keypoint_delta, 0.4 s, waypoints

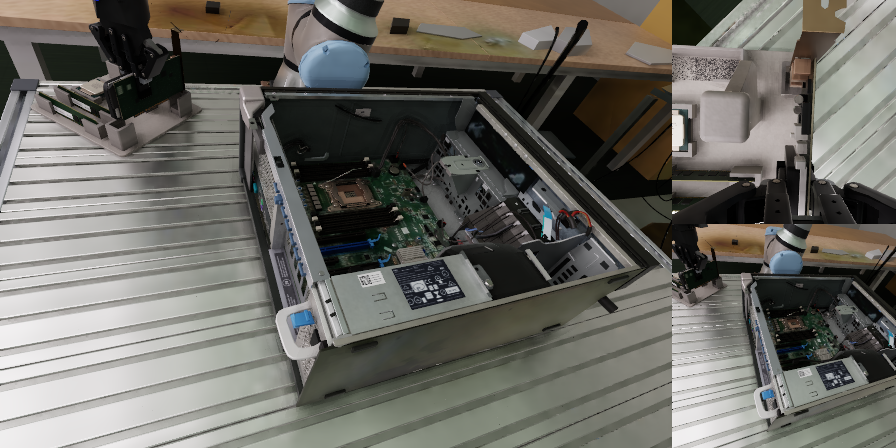R -267 375 595, 1 100 0, 90 -1 -44, 17. Camera 470, 15 73 67, 98 -20 0

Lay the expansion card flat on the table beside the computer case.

R524357495513500493483501508
